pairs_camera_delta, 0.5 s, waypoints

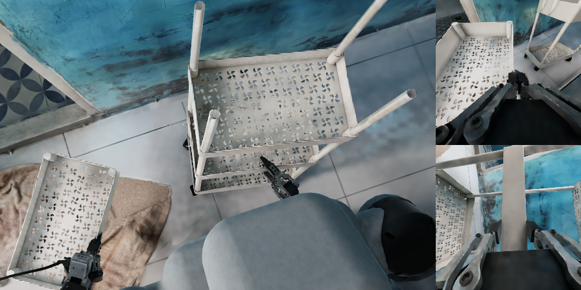R 115 46 1152, -62 -73 29, -2 -35 -94, 45. L -292 225 1126, 18 -67 72, 97 25 -1, 2. Camera 1458, 0 -16 -99

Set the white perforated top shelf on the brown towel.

R: position x=+0 y=+0 z=+0 grip=-45 | L: position x=+18 y=+66 z=+194 rotation rx=-1.1 ry=-2.3 rz=-6.2 grip=-2
